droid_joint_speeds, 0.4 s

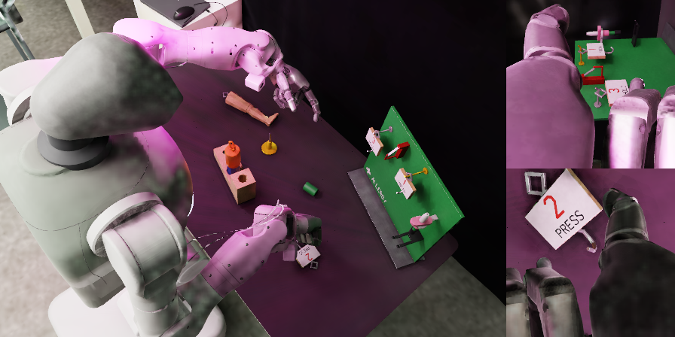R joints -7 -12 92 115 135 44 34, 351 -312 40, -5 -47 -88, -100 7 2, 79, tips -60 -52 201, -58 -147 200, -26 -78 97, -6 -81 91, 13 -87 80. L joints 83 -16 0 47 -16 37 -16, 530 -76 264, -56 -81 -18, 63 -27 -73, 84, tips -61 52 195, -65 151 194, -28 80 95, -8 83 91, 11 89 81. Camera -20 -527 1156, 33 39 -86, 77 -64 0

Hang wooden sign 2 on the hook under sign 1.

[-0.01, 0.02, 0.02, -0.02, 0.01, -0.04, -0.05, 0.17, 0.000, 0.000, 0.000, 0.000, 0.000, 0.000, 0.000, 0.000, 0.000, 0.000, 0.000, 0.000, 0.000, 0.000, 0.000, 0.00, 0.00, 0.00, 0.00, 0.00, 0.00, 0.00, 0.10, 0.000, 0.000, 0.000, 0.000, 0.000, 0.000, 0.000, 0.000, 0.000, 0.000, 0.000, 0.000, 0.000, 0.000, 0.000]
